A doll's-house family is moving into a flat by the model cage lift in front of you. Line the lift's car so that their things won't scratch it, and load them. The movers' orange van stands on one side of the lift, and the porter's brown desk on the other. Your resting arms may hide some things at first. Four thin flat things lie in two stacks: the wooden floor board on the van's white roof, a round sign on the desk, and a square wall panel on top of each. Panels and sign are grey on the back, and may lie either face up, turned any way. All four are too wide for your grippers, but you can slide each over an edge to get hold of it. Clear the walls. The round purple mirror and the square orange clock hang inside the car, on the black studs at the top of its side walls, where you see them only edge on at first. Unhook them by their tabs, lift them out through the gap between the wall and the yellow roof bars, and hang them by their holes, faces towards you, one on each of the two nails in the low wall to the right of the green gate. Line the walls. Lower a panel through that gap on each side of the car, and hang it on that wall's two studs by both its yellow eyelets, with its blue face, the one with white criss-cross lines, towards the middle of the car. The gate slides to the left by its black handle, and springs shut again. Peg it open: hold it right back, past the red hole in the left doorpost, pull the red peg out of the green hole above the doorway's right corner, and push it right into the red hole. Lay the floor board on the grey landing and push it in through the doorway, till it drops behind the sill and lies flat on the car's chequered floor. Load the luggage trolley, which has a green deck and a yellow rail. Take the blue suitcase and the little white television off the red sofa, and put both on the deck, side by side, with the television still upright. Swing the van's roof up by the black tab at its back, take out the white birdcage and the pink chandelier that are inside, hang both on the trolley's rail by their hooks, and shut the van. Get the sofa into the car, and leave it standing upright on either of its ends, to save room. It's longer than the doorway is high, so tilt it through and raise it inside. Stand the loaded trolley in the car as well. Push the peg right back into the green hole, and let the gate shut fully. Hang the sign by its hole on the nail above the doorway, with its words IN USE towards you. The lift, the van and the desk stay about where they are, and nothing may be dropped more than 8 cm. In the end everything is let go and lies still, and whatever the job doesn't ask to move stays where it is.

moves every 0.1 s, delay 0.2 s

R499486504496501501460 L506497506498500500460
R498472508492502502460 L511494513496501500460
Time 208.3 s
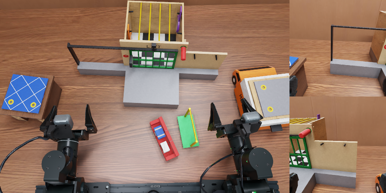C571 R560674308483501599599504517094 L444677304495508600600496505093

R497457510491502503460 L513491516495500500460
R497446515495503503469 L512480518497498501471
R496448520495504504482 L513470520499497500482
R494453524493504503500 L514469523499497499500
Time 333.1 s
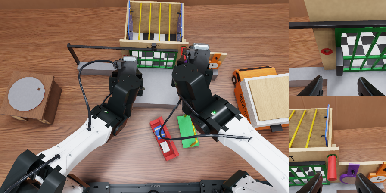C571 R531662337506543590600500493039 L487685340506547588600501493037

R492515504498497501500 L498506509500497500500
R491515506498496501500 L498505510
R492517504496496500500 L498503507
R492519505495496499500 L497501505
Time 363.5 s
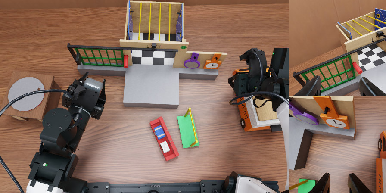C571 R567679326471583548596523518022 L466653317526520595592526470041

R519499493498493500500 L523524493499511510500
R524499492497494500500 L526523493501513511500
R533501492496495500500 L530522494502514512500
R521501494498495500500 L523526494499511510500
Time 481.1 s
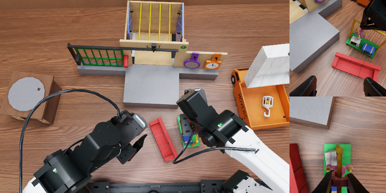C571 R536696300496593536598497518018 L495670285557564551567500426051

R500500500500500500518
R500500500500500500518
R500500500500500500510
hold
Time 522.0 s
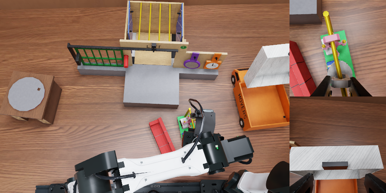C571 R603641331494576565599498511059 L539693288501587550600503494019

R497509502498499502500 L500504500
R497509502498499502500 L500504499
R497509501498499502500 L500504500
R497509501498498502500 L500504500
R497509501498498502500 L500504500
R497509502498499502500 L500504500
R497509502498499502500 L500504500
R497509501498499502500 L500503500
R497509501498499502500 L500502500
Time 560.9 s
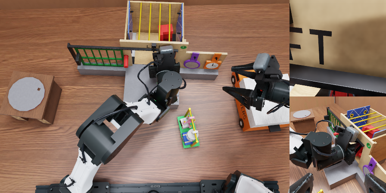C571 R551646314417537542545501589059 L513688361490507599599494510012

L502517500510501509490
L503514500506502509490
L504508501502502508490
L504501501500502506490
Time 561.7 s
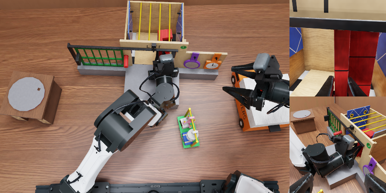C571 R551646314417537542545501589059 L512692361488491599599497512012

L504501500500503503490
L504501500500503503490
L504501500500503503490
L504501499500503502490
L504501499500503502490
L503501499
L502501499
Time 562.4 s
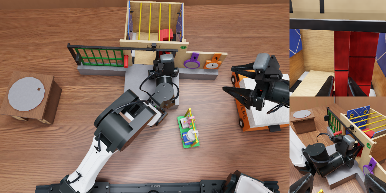C571 R551646314417537542545501589059 L512692361489491599599499511012

L502502499
L501502499
L501502499
L500502499
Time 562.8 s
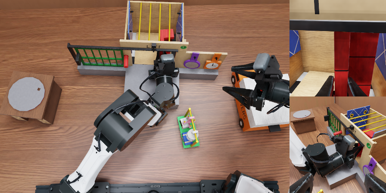C571 R551646314417537542545501589059 L513692362490490599600499510012

L500502499
L500502499
L500502499
L500502499
L500502499
L500502499
L499502499
R498508491496506497476 L499502499500500500525
R495517483492512494476 L499502499500500500525
R492524475486517492489 L499503499500500500517
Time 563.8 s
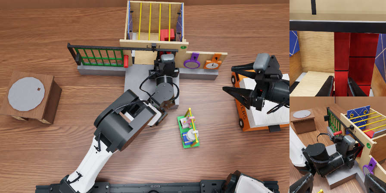C571 R551647314417537542546500589053 L513692362491490599600499509015

R494528474481521492500 L499503499
R497533477477524493500 L500503491497500500500
R500536479477526492500 L501503484494500500500
R502536480478527492500 L501500478492499500500
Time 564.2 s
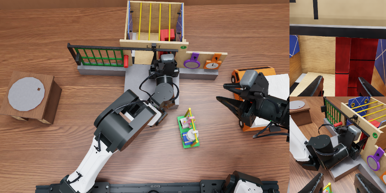C571 R547652305426546549555499583036 L513691361491490599600499509035

R505536481479529491500 L502486475494499496500
R506535482480530490500 L504472467493499492500
R508534484481531489500 L502469462490499491500
R511533486482532489500 L490465462491505491525
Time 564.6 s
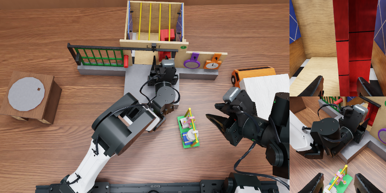C571 R543660296438559551567507574036 L513698357492500600599507508035

R514533487483534488500 L479460467494510490525
R517523495489530490500 L483469479498509491512
R517520497492530490500 L482473485498514493500
R514521494492530490500 L478478484497519497500
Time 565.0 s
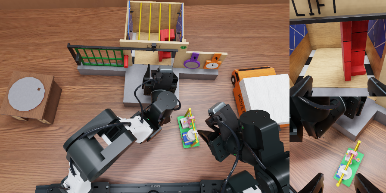C571 R539670286454575547580511559036 L510690344499514599600507500060

R510524489490530489500 L472474482497523499500
R509524490491532488500 L475467481498526498500
R508523493493532489500 L479470479498529500500
R506520496496531491500 L482472477498531501500
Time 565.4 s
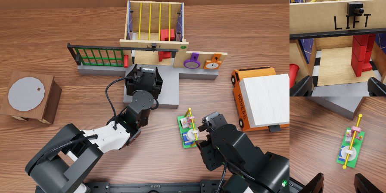C571 R539678278471586542589509544036 L498684340514520597599504485060

R506517504500525495500 L484473476498532501500
R506516510502519497500 L485473474499533501500
R505514514504512498500 L486473473500533501500
R504514514504508497500 L487472472500534501500
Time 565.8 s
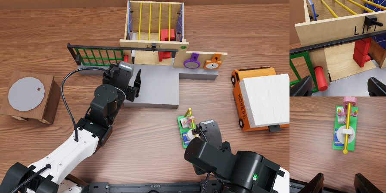C571 R539685274487592537597503526036 L487677336533526591594503465060

R506509512504505496500 L488467473501535500500
R507504510504504496500 L488456475505535499500
R507500509504504497500 L489452475508534499500
R506500509504504497500 L491455476509533500500
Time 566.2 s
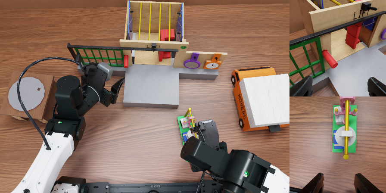C571 R538690275489592538598504519036 L476676330554537576582498443060

R506499509504503497500 L499462482511526500500
R506499509504503497500 L499468487512522500500
R506499509504503497500 L496475487509519500500
R505499508504503497500 L495478492509514501500
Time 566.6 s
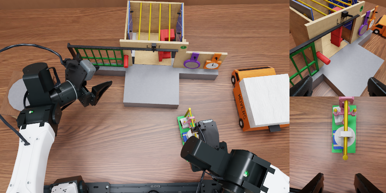C571 R538690276489592538598504518036 L469666324573537557563494423060

R505499508504503497500 L496477495511513501500
R505499508504503497500 L496479494509512501500
R505499508504503497500 L494481496509510501500
R505499508504503497500 L496483498510508502500
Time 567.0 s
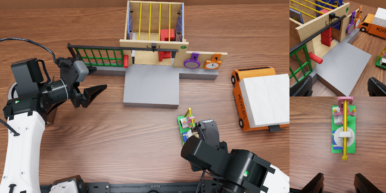C571 R538690276489592538598504518036 L467663321580536548554493416060

R505499508504503497500 L497484498509508502500
R505500507504502497500 L497485498507507501500
R504500505503502498500 L495485499508507501500
R503500503 L494485498508507501500
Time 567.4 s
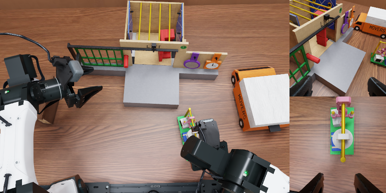C571 R539690277491591539598503517036 L464661319583536541547493412060

R502500502 L497486499508506501500
R501500502 L499488501509504501500
L501489501507503501500
L501490500504502500500
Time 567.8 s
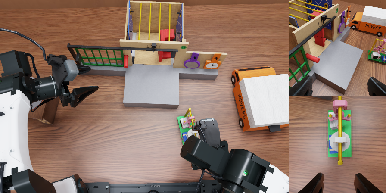C571 R539690278492591541599501517036 L462660318585536538542495409060

L501490500503501499500
L501492500
L501492500
L501492499
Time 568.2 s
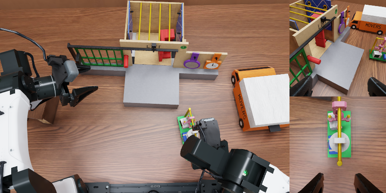C571 R540690278492591541599501516036 L462659319585536538541498409060

L502492499
L502492499
L502492499
L502492499
L502492499
L502492499
L502492499
L501493500
L501495500
L501496499
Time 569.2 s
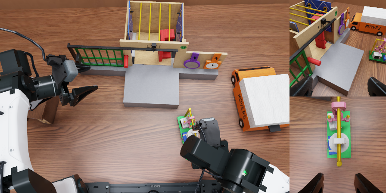C571 R540690278492591542599501516036 L462658319586535538541499409060

L501497499
L501497499
L501497499
L501497499
L501497499
L500497499
L500497499
L500497500
L500498500
hold
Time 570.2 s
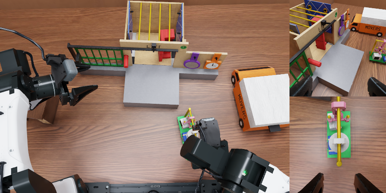C571 R540690278492591542599501516036 L462658319586534538541499409060

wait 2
R500504502500500500493
R499508504500500500493
R500512504
R500513504
R500508502499498499500
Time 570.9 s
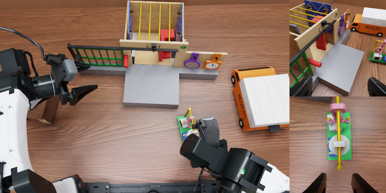C571 R539691279492590542599502514030 L462657319586534538541499409060

R500507501499497499500
R498507501499497499500
R499508501498497499500
R498508501498497499500
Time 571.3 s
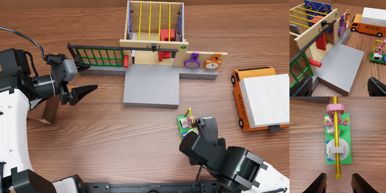C571 R540694281493590543599501513030 L462657319586534538541499409060

R498508501498496500500
R498509500498496500500
R498506499498496500500
R498504497498496500500
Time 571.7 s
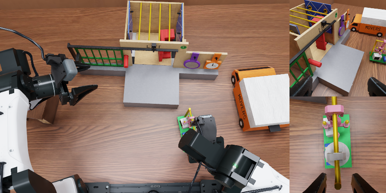C571 R539696282494590543599501512030 L462657319586534538541499409060

R497502497498496500500
R498501497498497500500
R497501497498497500500
R497500497498497501500
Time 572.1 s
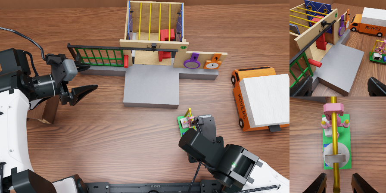C571 R540698283494590543599500513030 L462657319586534538541499409060

R497500497499497501500
R497500497499497501500
R497501497498497500500
R497501498498497500500
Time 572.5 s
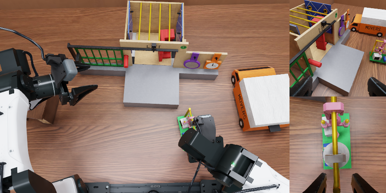C571 R540698283494590542599500513030 L462657319586534538541499409060

R497500498499497500500
R497500497499497501500
R497499497499497501500
R497500497499497501500
R497500498498497500500
R497501497498497500500
R497500497499497500500
R497499498499497501500
R497500498
R497500498499497501500
R497500497499497501500
R498500497498497500500
R498501497498497500500
R498500497498497500500
R498500497498497500500
R497500497498497500500
R497500497498497500500
R497499497499497501500
R497499497499497501500
R497500497499497501500
R498500497498497500500
R498501497498497500500
R497500497498497500500
R497500497498497500500
R497500497499497501500
R497499497499497501500
R497500497498497501500
R498500497498497500500
R497500497498497500470
R497500497499497500470
R497500497499497501491
R498499498499498501494
R498500498499498500494
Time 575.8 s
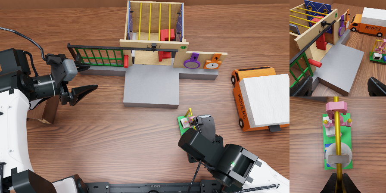C571 R540698283494590542599500514007 L462657319586534538541499409060

R498500497498497500494
R498488497
R498477497
R495465499
R490457503501497503494
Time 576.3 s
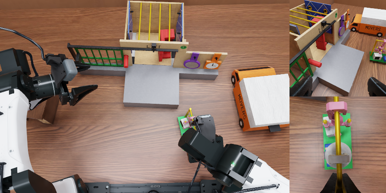C571 R540698282495591541599499514007 L462657319586534538541499409060

R478450509502496505494
R472449512501495505494
R465453515499495504494
R461457516498495503494
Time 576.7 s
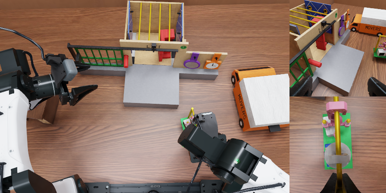C571 R539689281498593537599496515007 L462657319586534538541499409060

R459462519500497503494
R459466521501499504494
R470473515502499504494
R470476516503502505494
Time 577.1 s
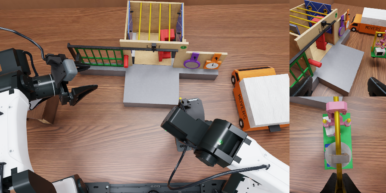C571 R529679287499595532599495516007 L462657319586534538541499409060

R467476519504504505494
R471478517505504505494
R470480519506505504494
R468481523507507504494
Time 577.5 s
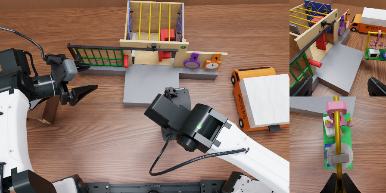C571 R520676293500595532599496513007 L462657319586534538541499409060

R472481521507506504494
R472484522508507504494
R467483525509507504494
R472483521508506504494
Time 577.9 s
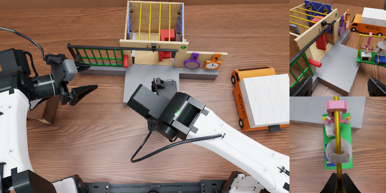C571 R512676298502595532600496507007 L462657319586534538541499409060

R471487522508506504494
R469487523509507504494
R472486521509506504494
R478489519508504504494
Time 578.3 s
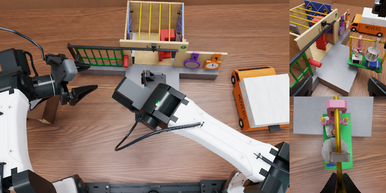C571 R504677304504594535600496499007 L462657319586534538541499409060

R482489519508504504494
R485489521508502504494
R490491521507502504494
R493489516506501503494
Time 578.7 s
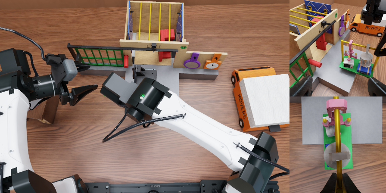C571 R498679309505593537600496495007 L462657319586534538541499409060

R496489516506500502494
R496490516506500502494
R496490516506499502494
R497490513505499501494
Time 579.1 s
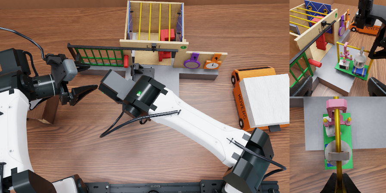C571 R497681312505592538600498493007 L462657319586534538541499409060

R498491512504498500494
R497492512504498500494
R497492514505498501494
R496492514505498502494
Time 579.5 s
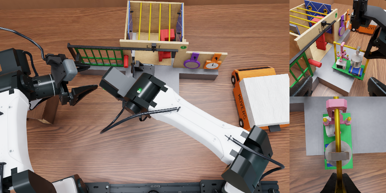C571 R497682314504592538600498492007 L462657319586534538541499409060

R497491511504498501494
R499492507503498500494
R498492505503498500494
R498490504503498500494
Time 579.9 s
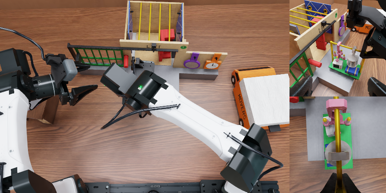C571 R497683317503592539600500492007 L462657319586534538541499409060

R498490504503498500494
R498490504503498500494
R498490504503498500494
R498490504503498500494
R498490504503498500494
R498490504503498500494
R498490504503499500494
R498491504503499501494
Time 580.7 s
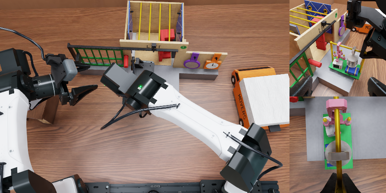C571 R497683317504592539600499493007 L462657319586534538541499409060

R498492504503500501494
R498493503503500501494
R498493503503500501494
R498493503
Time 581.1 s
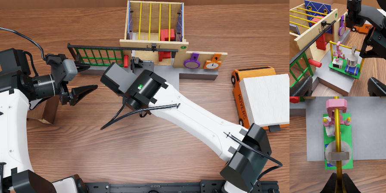C571 R497682317504592540600498494007 L462657319586534538541499409060

R498493503
R497493503
R497493503
R498494503
R498494503
R498494503
R497494503
R497494502
R497494502
R497498506
R497501509
R497505510
R499510511
R501512512
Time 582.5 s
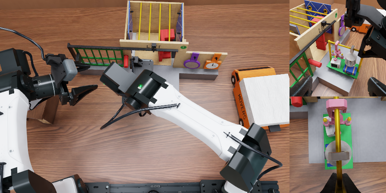C571 R496682319503591542600500494007 L462657319586534538541499409060

R502513513501501499494
R504511517
R504509520
R504506524
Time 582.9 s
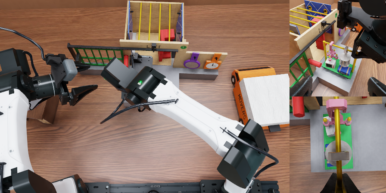C571 R495684323502590543600501493007 L462657319586534538541499409060

R502505527
R502505527
R501506524
R500506517
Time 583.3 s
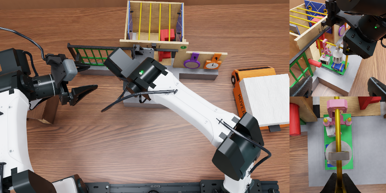C571 R496685331503590544600500492007 L462657319586534538541499409060

R499506514
R498506513
R498506512
R498506508
